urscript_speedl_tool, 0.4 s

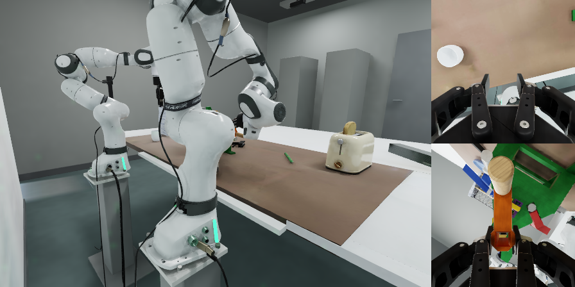R 73 139 1082, -45 23 86, -69 52 -50, 31. L -348 56 1413, 0 100 1, 40 1 -91, 44. Camera 327, 0 22 98, 100 0 0

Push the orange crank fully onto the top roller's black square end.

speedl(in_tool([-0.006, 0.001, 0.026, 0.00, 0.00, 0.00]), a=5) # right
rq_move(254) # right
speedl(in_tool([0.000, 0.000, 0.000, 0.00, 0.00, 0.00]), a=5) # left
rq_move(124) # left
